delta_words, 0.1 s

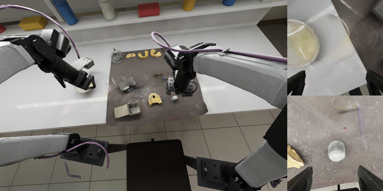R 126 488 229, 0 100 -2, 99 0 -15, 58. L -300 419 266, 7 99 15, 91 0 -42, 79. Camera 557, -6 91 42, 100 7 0

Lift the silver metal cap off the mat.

R right 2 down 21 near 1 tipaway 0 open 1 L right 0 tipaway 0 open 1
